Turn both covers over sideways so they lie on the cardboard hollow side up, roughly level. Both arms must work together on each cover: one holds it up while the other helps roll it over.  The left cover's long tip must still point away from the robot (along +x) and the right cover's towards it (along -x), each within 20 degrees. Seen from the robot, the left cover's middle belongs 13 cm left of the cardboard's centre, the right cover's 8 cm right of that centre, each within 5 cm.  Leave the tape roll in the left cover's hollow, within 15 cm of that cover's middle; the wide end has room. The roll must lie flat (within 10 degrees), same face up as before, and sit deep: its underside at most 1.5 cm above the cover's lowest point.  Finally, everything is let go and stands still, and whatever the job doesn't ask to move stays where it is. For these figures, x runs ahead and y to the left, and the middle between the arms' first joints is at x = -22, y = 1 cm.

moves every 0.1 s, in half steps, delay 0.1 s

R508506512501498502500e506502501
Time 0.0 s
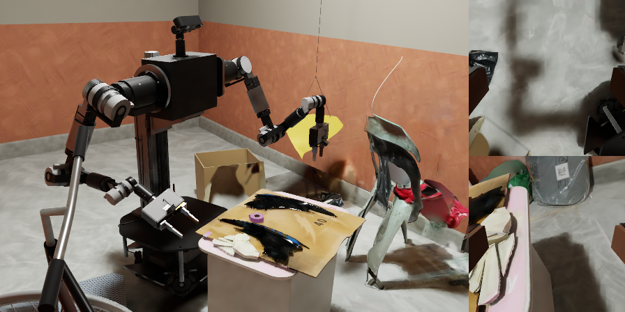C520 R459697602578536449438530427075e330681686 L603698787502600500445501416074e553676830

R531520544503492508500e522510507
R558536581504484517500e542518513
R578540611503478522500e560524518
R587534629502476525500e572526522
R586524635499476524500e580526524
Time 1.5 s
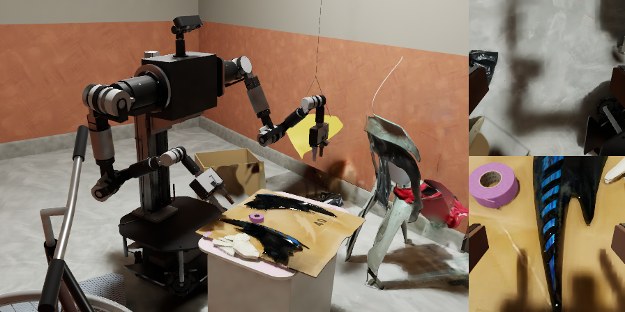C520 R492704659567567470459500409075e366690695 L603698787502600500445501416074e553676830

hold
R505510497500504500471
R512520492500508500471
R512524492500508500489
R512522492500508500500
R513522494502508499500
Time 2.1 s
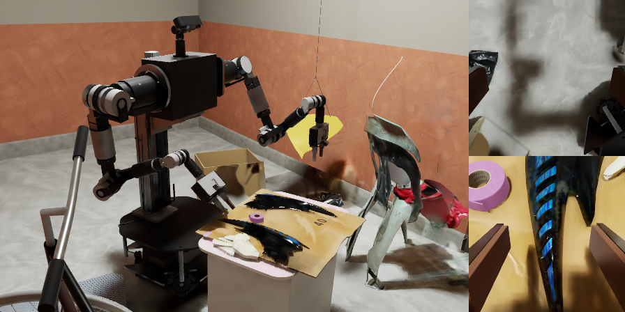C520 R494708658566567466454500411047e368690697 L603698787502600500445501416074e553676830

R514522493502508499500e511504491
R513524491500508500500e513506487
R513520491498508501500
R508522494
R508524497
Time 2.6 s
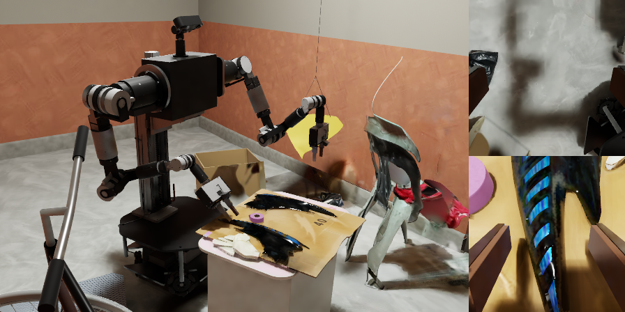C520 R498714656563567461448500415047e371690697 L603698787502600500445501416074e553676830

R505518497e498508475
R502514496e498508472
R503512498
R502510499
R500508500
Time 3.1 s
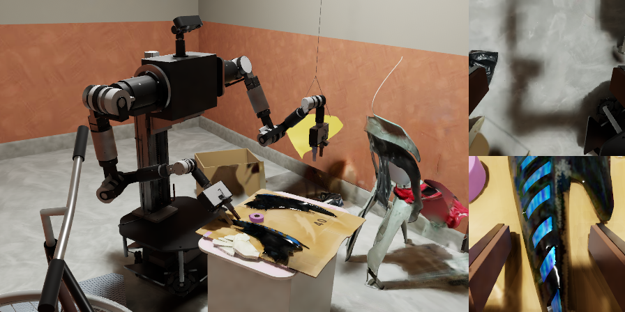C520 R499719655563567461448500415047e371691693 L603698787502600500445501416074e553676830

R500504500502500499460
R500502500500500500460e498502489
R499502498500500500471
R499502498500500500472
R497502499500500500472
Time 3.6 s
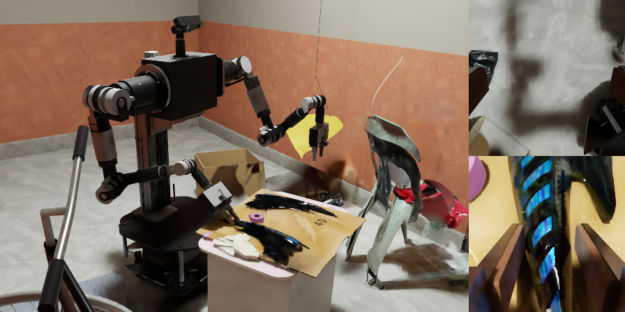C520 R499719655564567461448500415030e371692692 L603698787502600500445501416074e553676830

R500490500
R500478500
R502470499499500498490
R502470499
R502484499
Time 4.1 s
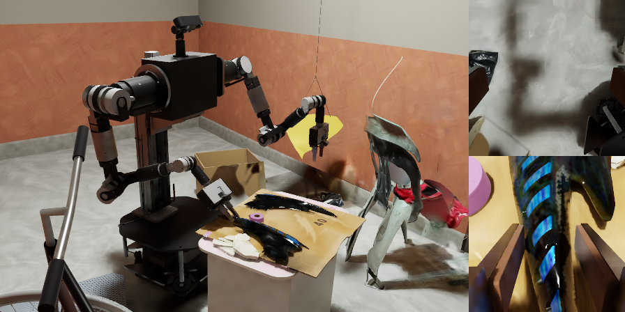C520 R499715655564567461448500415030e372691692 L603698787502600500445501416074e553676830

R503484501492498506490
R501476502484498515490e537502497
R504474502485498514490e538502492
R508472504485496514490
R506474506484496520490
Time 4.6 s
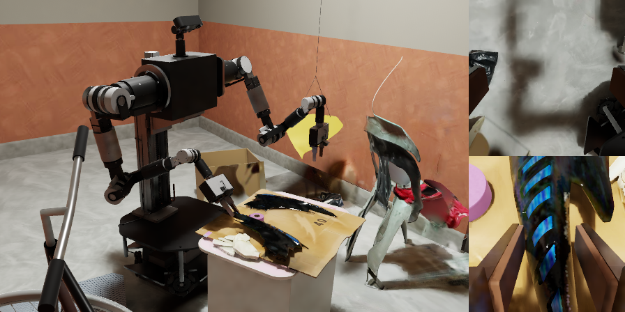C520 R499709655557569455450486415030e379692692 L603698787502600500445501416074e553676830

R507478507487496516490
R508478509485496514490e543502479
R507476510482496519490e555502471
R508478504487496513490
R510480508488494515490
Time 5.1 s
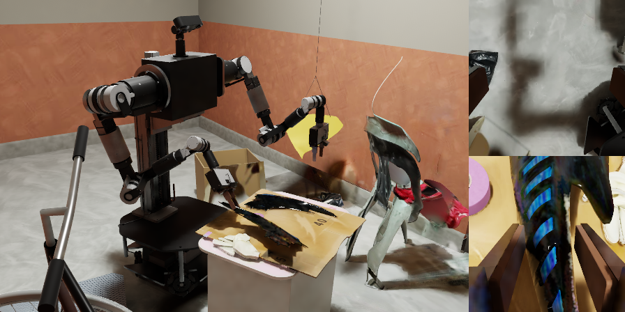C520 R500703657546571446458464417029e393691690 L603698787502600500445501416074e553676830

R509478513481492522490
R509484511487494513490e540500469
R508486512486496512490e542500458
R509480511477492520490
R511480517477490520490
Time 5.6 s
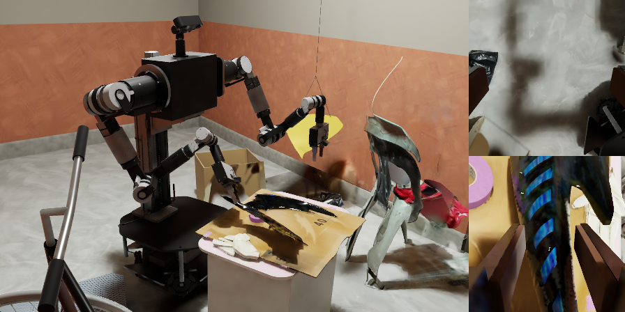C520 R501699659537569438469446422029e403689686 L603698787502600500445501416074e553676830

R510484519477490520490
R509490521475490521490e544490476
R507492522474490519490e541492468
R509494518472490516490
R509498521474490515490
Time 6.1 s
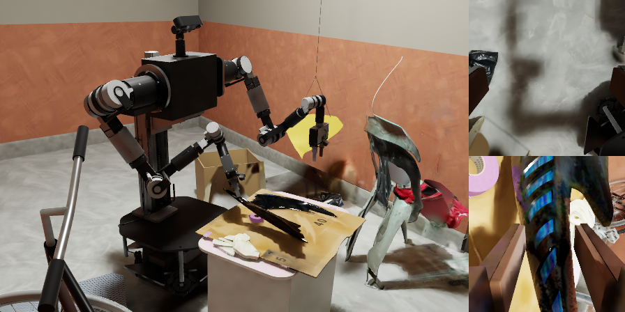C520 R503696665530559425489424436029e414687684 L603698787502600500445501416074e553676830

R507498522475490517490
R506498520473490518490e526490492
R503498512485494510490e518494488
R507496510487494509490
R505498516478492514490
